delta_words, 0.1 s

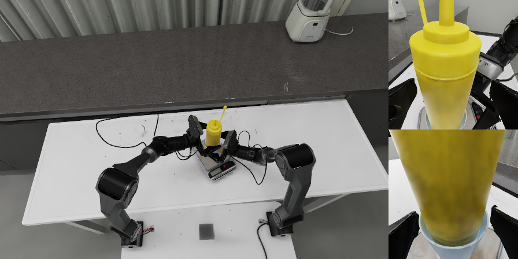R 70 915 468, -88 26 40, 42 0 91, 98. L 68 820 454, 90 30 32, 34 0 -94, 99. Camera 1018, -1 86 51, 100 1 0

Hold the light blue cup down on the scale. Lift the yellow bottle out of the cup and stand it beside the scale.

R right 0 open 1 L right 6 down 7 away 14 ccw 2 open 1
